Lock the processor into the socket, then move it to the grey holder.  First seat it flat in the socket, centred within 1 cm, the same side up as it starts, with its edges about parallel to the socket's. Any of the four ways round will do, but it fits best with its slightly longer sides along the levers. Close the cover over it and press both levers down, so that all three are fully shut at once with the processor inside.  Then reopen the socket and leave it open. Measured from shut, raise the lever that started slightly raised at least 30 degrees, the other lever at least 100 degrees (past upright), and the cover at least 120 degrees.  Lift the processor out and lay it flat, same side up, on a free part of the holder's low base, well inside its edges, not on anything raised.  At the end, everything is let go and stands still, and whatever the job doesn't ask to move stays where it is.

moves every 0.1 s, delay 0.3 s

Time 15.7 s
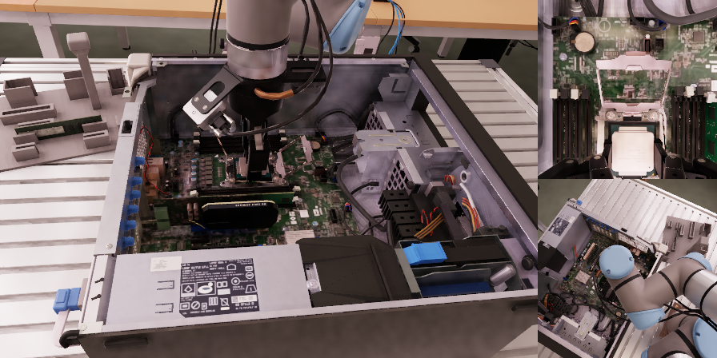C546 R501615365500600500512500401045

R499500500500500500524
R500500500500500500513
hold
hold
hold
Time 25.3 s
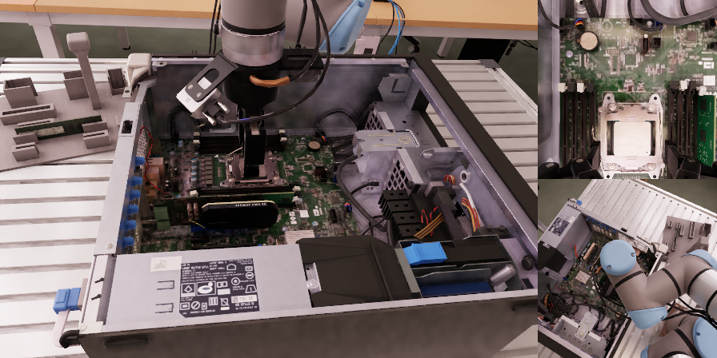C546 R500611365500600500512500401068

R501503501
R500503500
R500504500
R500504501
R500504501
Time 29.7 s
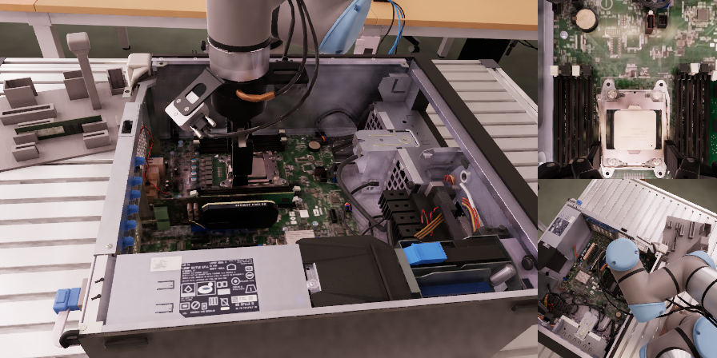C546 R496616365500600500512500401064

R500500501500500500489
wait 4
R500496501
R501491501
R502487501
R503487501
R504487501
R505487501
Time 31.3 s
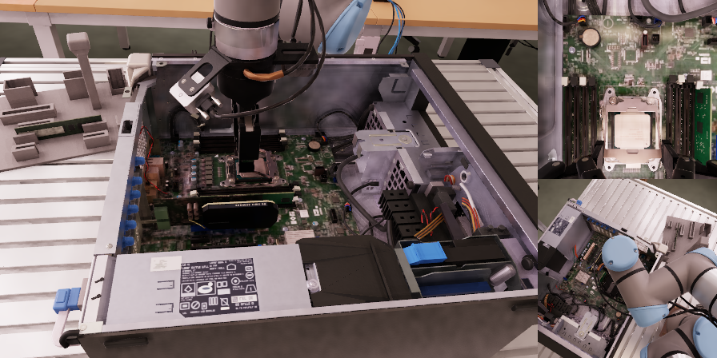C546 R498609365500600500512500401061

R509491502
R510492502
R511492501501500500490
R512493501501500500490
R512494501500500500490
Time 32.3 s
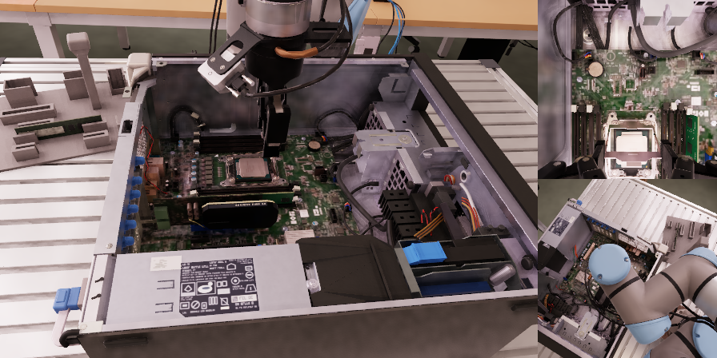C546 R507602366500600500512500401060

R513500501
R509500501
R508501501
R508501501
R509502501
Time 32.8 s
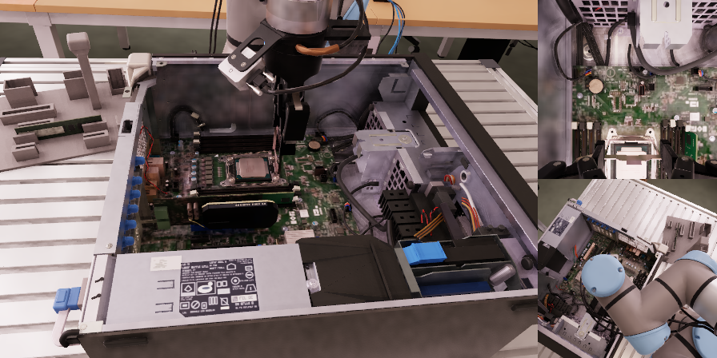C546 R513601367500600500512500401060

R508502501
R508502501
R508503501
R507503501
R505503501
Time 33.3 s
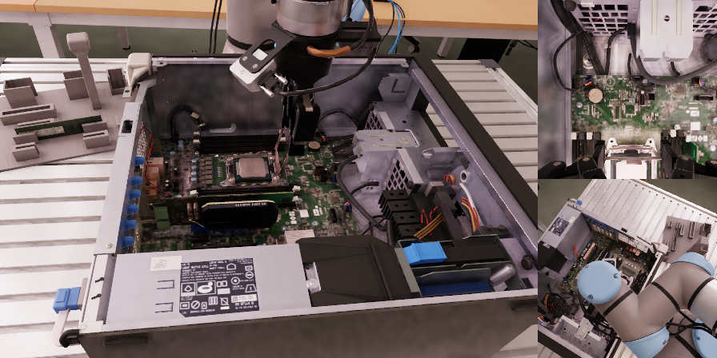C546 R516602367500600500512500401060

R505503500
R505503501
R504503500
R503502500
R503502500
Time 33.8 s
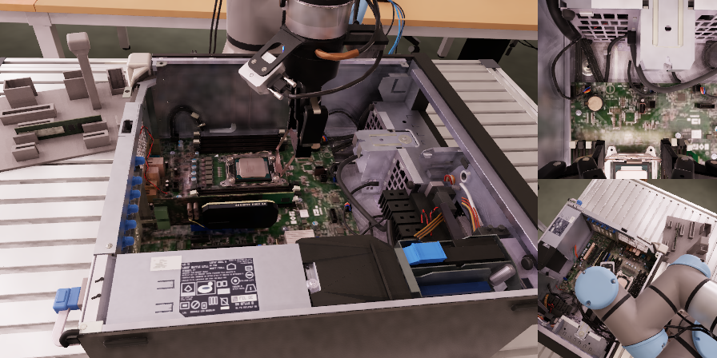C546 R519603368500600500512500401060

R502501500
R502502500
R503502500
R503502500
R502502500
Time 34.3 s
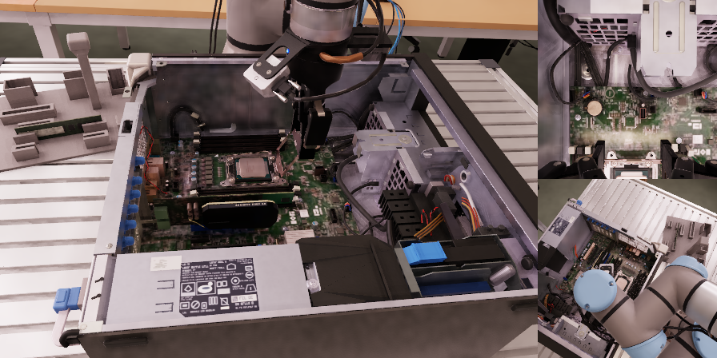C546 R520604368500600500512500401060

R502502500
R503502500
R502502500
R502502500
R502502500
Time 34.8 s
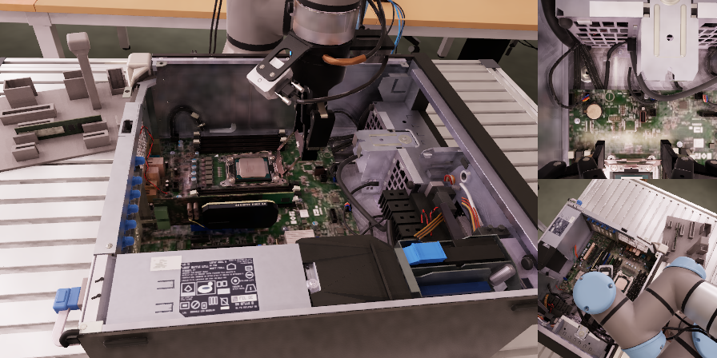C546 R521604368500600500512500401060

R502501500
hold
hold
hold
hold
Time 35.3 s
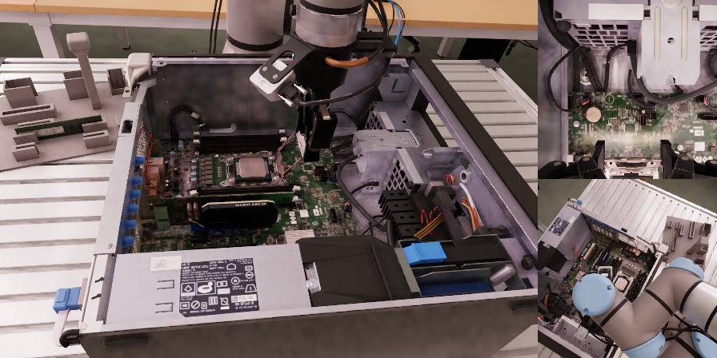C546 R522605368500600500512500401060

R501500500500500500514
R501500500500500500508
R501500500500500500508
hold
hold
hold
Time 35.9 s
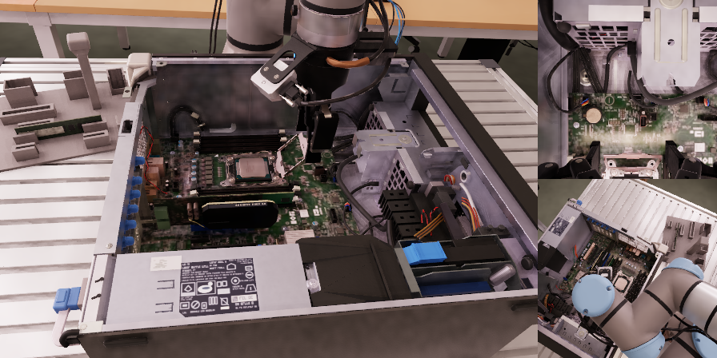C546 R522605368500600500512500401069

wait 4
R498499500
R496499500
R495498499
R496498499
R496498499
R497498500
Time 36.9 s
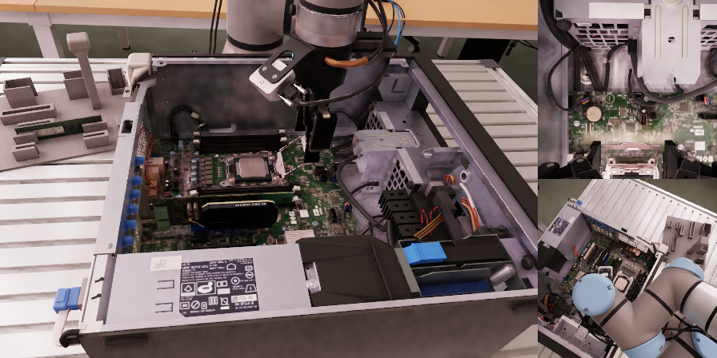C546 R521605368500600500512500401068

R497498500
R497498499
R497498499
R497498499
R498498500
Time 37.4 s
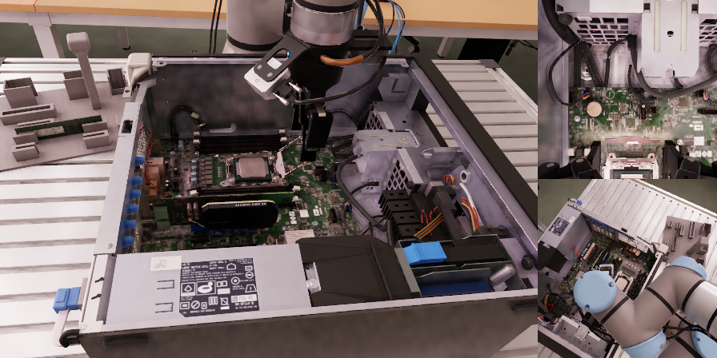C546 R520604368500600500512500401068

R497498499
R497498500
R497498499
R498498500
R498499499
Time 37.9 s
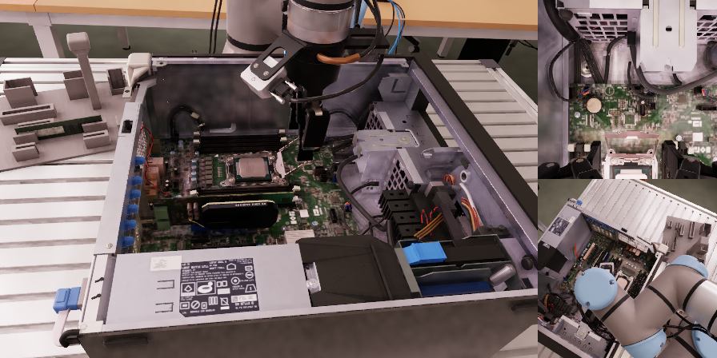C546 R519604367500600500512500401068

R498499500
hold
hold
hold
hold
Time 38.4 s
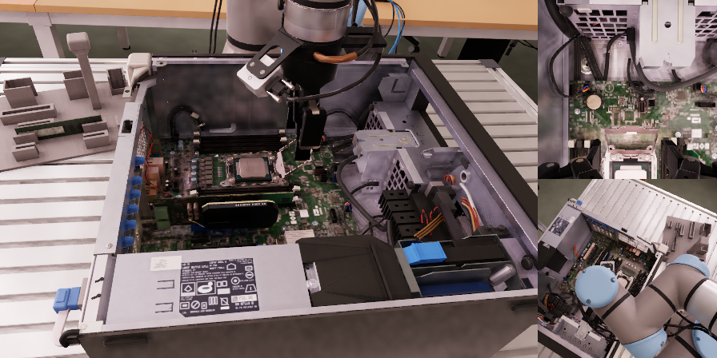C546 R518603367500600500512500401068

R492505503504501505500
R474516510514503515500
R459524515521503524500
R462520513518502523500
R480510506509500513500
R495503502503500504500
hold
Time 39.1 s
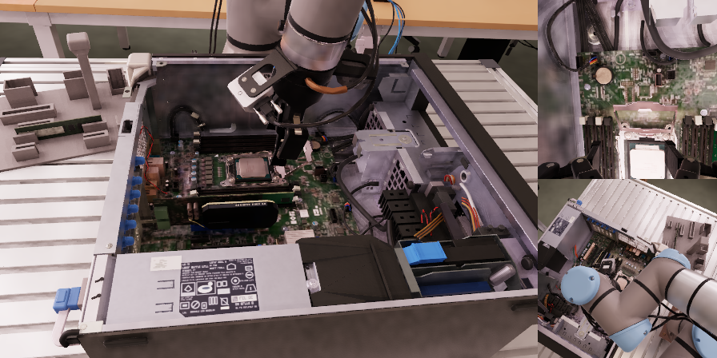C546 R508609370481597517507518402068

hold
hold
hold
R500501502500500500460
R500501504500500500460
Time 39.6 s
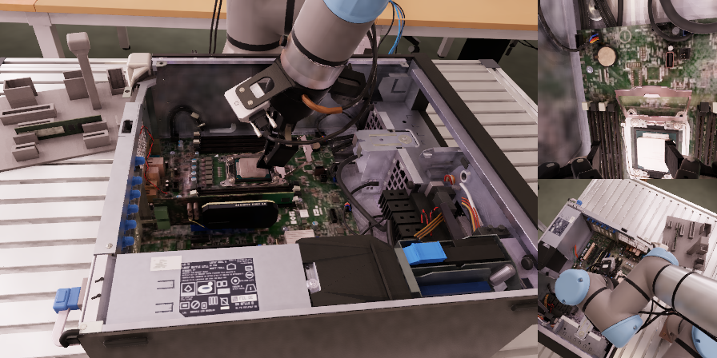C546 R505610371473594522506524403068

R500501506500500500460
R499501506499500500470
R499501505500500500486
R499502504500500500492
R500502503
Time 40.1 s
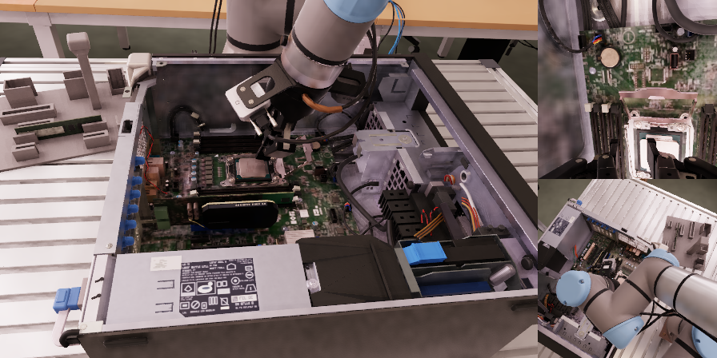C546 R505610373473594522506524403030

R499502503
R499502503
R499502503
R500502503
R499502503
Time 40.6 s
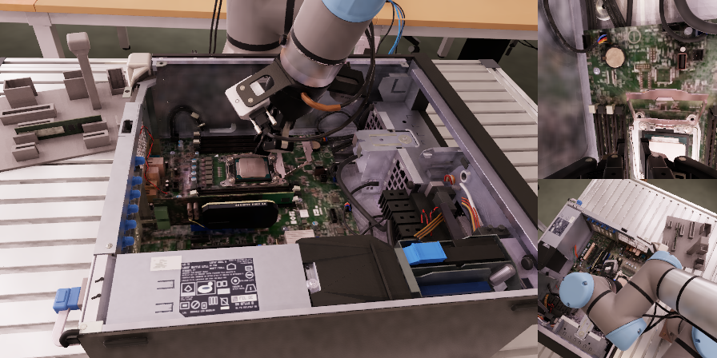C546 R505611374473594522506524403019

R499502503
R499501503
R500501503
R499501503
R499502503
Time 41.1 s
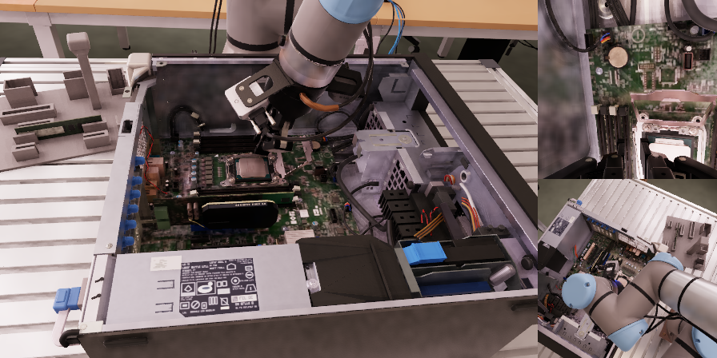C546 R504612375473594522506524403019

R499502503
R500502502
hold
hold
hold
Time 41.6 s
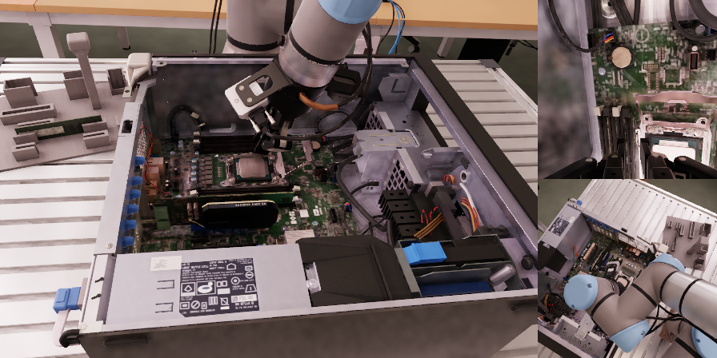C546 R504613376473594522506524403019

hold
R499502501
R499504501
R499505501
R500505501
R500503501
R500502502
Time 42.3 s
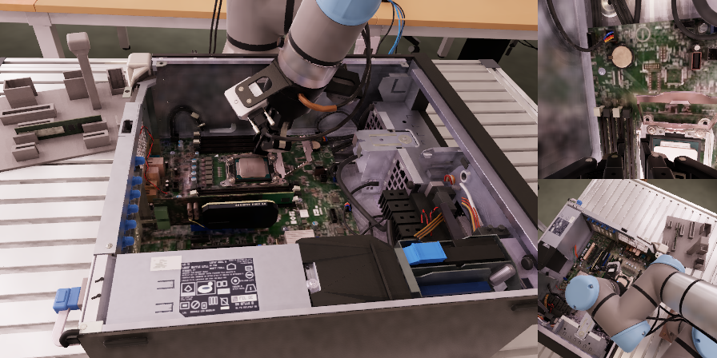C546 R504613376473594521506524403019

R500501502
hold
R499500501
R499500502
R499498502
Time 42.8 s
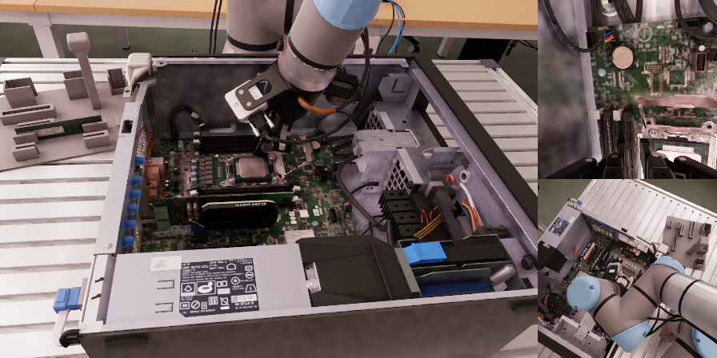C546 R504615377473594521506524403019

R500497501
R500496501
R500497501
R500498499
R500500497
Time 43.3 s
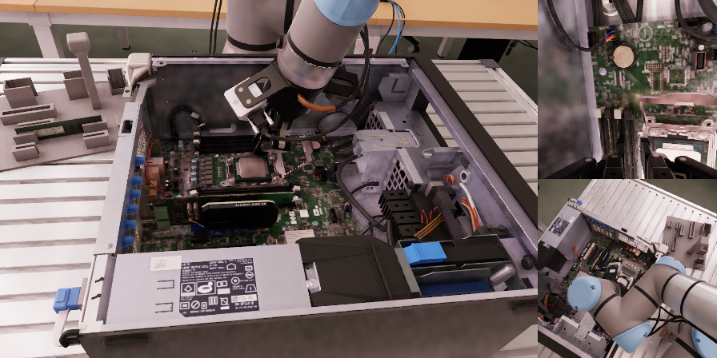C546 R504614377473594521506523403020

R500502498
R500503498
R500502501
R500502503
R500500503
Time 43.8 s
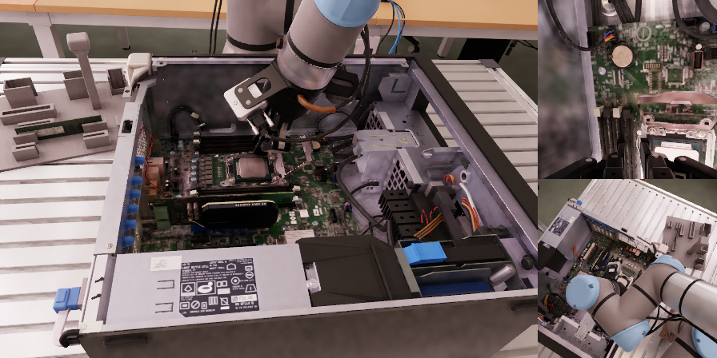C546 R504614377473594522506524403019

R500499502
R500496502501500500500
R500495502503501500500
R499494501504501500500
R499494501505501500500
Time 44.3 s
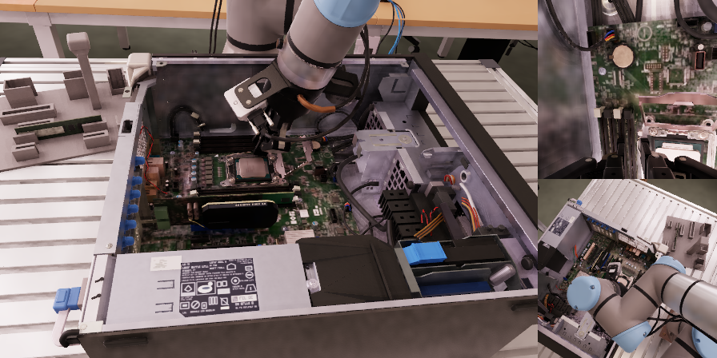C546 R504614377473594521506523403019

R499494501504501500500
R498493501504501500500
R498494501503501500500
R497493501504501500500
R497494501503501501500
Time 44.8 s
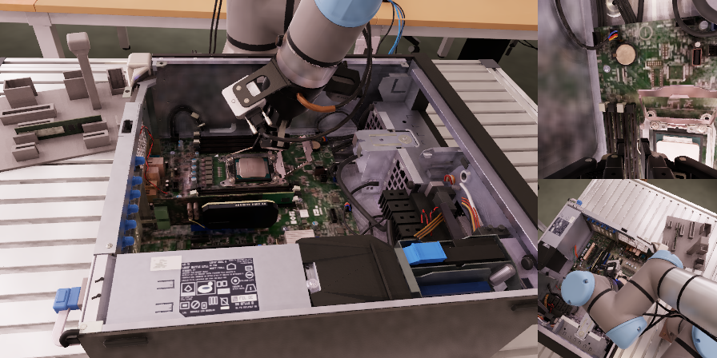C546 R504611377474593526504528404019

R497493501504500501500
R499497500
R502499499
R504502498501501500500
R504501498
